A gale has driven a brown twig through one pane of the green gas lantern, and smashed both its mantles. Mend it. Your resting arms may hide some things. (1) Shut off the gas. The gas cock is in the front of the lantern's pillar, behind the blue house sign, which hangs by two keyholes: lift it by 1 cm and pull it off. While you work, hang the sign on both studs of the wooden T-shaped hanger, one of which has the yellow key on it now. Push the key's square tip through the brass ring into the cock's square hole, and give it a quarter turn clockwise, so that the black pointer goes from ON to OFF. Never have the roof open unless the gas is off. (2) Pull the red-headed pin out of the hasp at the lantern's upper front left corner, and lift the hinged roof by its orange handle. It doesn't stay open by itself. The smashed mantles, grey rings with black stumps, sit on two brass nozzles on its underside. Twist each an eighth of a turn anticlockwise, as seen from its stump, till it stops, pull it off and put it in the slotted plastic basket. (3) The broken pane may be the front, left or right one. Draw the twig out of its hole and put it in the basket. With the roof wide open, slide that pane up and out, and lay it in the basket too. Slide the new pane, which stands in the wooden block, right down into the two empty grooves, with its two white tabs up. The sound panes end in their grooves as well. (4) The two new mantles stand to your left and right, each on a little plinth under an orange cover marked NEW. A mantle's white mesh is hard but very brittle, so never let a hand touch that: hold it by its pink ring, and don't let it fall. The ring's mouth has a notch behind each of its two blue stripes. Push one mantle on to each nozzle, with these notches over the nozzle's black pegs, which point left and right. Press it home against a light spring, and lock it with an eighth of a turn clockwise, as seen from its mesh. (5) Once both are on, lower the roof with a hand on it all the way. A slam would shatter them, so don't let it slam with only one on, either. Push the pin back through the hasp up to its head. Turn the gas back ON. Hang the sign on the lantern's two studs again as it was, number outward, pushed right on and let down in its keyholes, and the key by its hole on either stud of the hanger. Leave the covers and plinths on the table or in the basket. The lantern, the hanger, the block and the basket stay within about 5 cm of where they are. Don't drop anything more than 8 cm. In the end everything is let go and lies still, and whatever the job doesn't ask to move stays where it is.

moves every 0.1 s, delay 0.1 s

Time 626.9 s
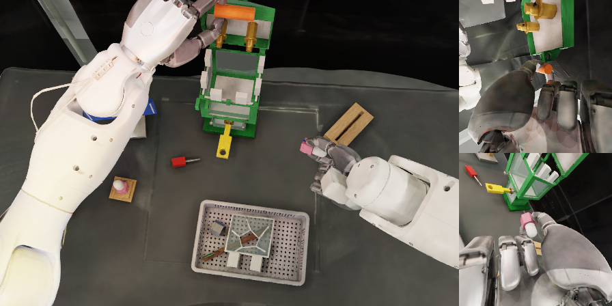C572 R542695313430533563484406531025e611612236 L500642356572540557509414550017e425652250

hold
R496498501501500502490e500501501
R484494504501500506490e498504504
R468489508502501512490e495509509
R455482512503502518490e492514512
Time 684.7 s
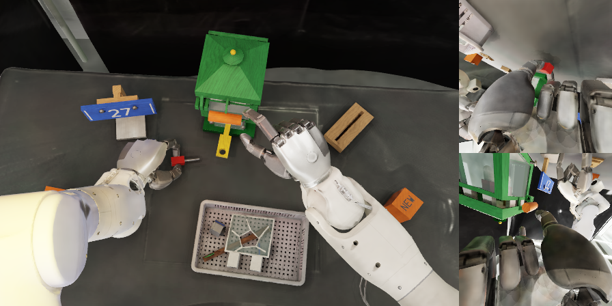C572 R514684322429531563492586449042e598676223 L473731319543589516479493597014e446619261

L500487500
L500487501
L500494500e493494499
Le493499499
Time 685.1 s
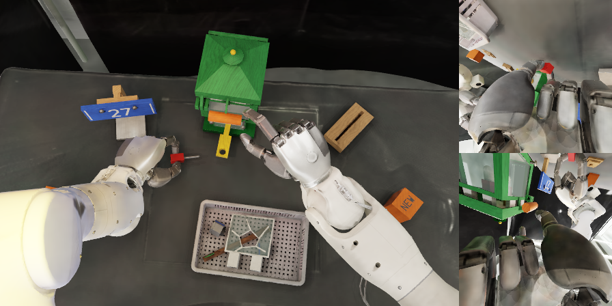C572 R514684322429531563492586449042e598676223 L473727319543589516479493597014e445615261

hold
hold
hold
L502494503499502498490e493498499
L505479510498507491490e474495495
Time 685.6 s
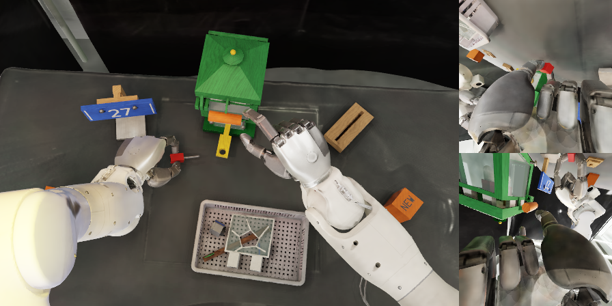C572 R514684322429531563492586449042e598676223 L473726319544589515479493598014e442614260

L503459518499512485490e455493490
L491446521500513484490e446493484
L481446518501511486490e450494481
L481462511502507492490e467497485
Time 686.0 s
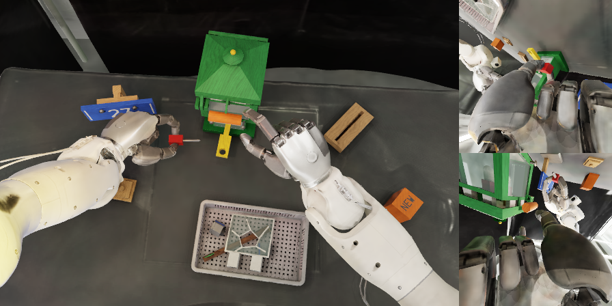C572 R514684322429531563492586449042e598676223 L473709325562578505496497600014e427612256

L490484505501502497490e486499493
L498496501
hold
hold
